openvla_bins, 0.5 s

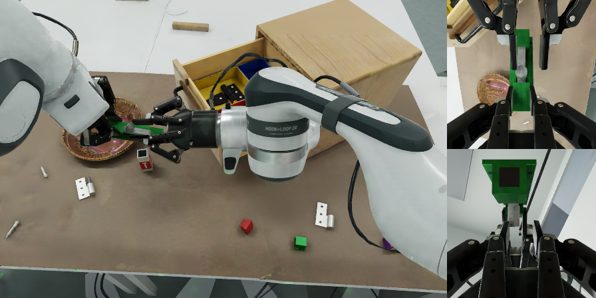R -171 -38 598, -100 1 10, -2 96 -28, 30. L -221 -47 605, 10 27 96, -4 96 -27, 25. Camera 862, 0 -57 -82

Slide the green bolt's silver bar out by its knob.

128 128 128 127 129 127 63 128 128 128 128 128 128 38
